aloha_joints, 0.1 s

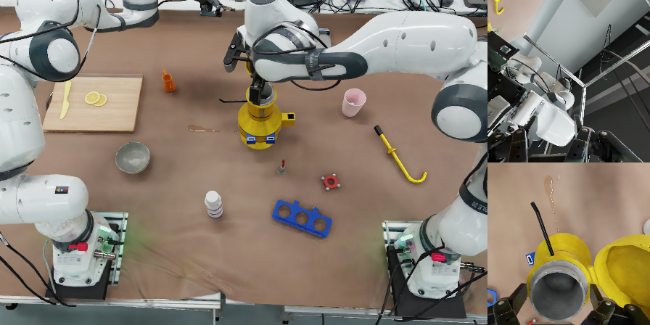R joints 38 21 16 -96 -8 116 -17, 403 -11 240, 0 0 -100, 96 -27 0, 84. L joints 5 46 -32 -73 -74 81 -19, 544 72 465, -54 -82 18, 62 -24 75, 52. Camera -285 17 1158, 44 2 -90, 3 -100 -1
[0.092, 0.801, -0.560, -1.281, -1.298, 1.413, -0.336, 0.61, 0.662, 0.370, 0.283, -1.667, -0.136, 2.021, -0.305, 0.99]

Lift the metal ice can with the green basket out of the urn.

[0.092, 0.801, -0.560, -1.281, -1.298, 1.413, -0.336, 0.61, 0.662, 0.363, 0.283, -1.674, -0.136, 2.022, -0.303, 0.99]
